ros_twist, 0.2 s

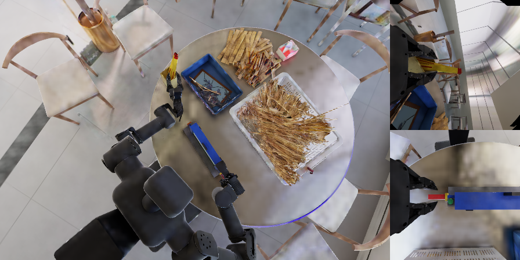R 316 -149 116, 1 10 -99, 100 -10 0, 37. L 459 547 168, 50 87 -8, 85 -50 -14, 42. Camera 182 -24 1450, 13 16 -98, 78 -62 0

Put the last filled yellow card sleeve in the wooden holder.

right_twist: {linear: {x: 0.000, y: 0.000, z: 0.000}, angular: {x: 0.00, y: 0.00, z: 0.00}}
right_gripper: {position: 0.038}
left_twist: {linear: {x: 0.002, y: -0.005, z: 0.003}, angular: {x: 0.01, y: -0.02, z: -0.01}}
left_gripper: {position: 0.042}
